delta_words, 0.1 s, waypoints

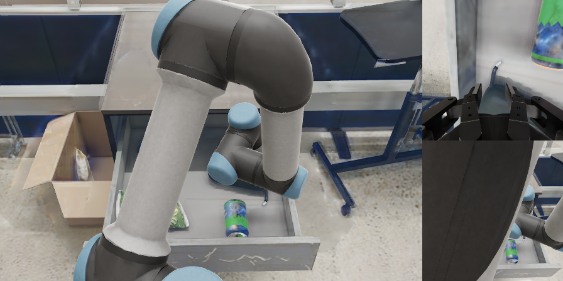R 147 940 818, 24 96 14, -96 26 -11, 35. Camera 829, 0 69 72, 100 0 0

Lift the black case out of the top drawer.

R down 2 tipaway 0 open 1
